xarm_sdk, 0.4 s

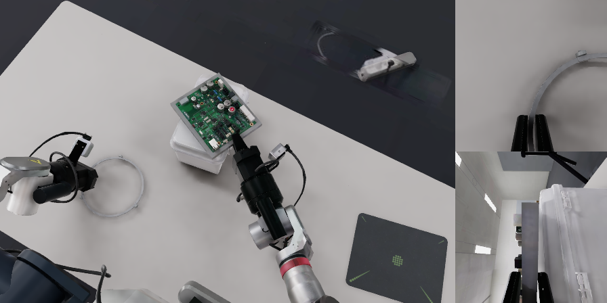R 490 137 163, 60 80 0, 0 0 -100, 15. L 246 484 31, 46 3 -89, 8 -100 0, 5. Camera 151 -31 1102, 30 17 -94, 49 -87 0
right.set_servo_cartesian([490.5, 137.2, 162.5, -90.1, 0.2, -37.0])
right.set_gripper_position(149)
left.set_servo_cartesian([246.2, 484.2, 30.6, 179.9, -27.3, 4.4])
left.set_gripper_position(52)

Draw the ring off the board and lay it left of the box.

right.set_servo_cartesian([490.1, 138.3, 157.2, -90.2, 0.2, -37.0])
right.set_gripper_position(0)
left.set_servo_cartesian([246.2, 483.4, 24.7, 179.8, -27.2, 4.4])
left.set_gripper_position(0)
